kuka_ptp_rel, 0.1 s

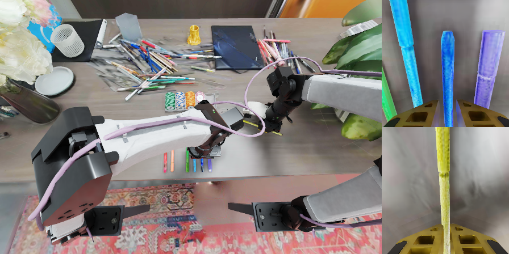R joints 4 103 61 -48 0 -61, 304 -289 12, 1 0 -100, 91 -42 1, 5. L joints -61 125 93 -58 0 -61, 200 -48 13, 0 0 -100, 1 -100 0, 15. Camera 56 -2 553, 42 -2 -91, -2 -100 1

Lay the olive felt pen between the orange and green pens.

R: PTP_REL {A1 0.03, A2 -1.18, A3 1.89, A4 -3.11, A5 0.00, A6 0.05}
R: GRIP(0.0)
L: PTP_REL {A1 0.01, A2 -0.75, A3 2.03, A4 -2.81, A5 0.00, A6 0.01}
L: GRIP(13.9)
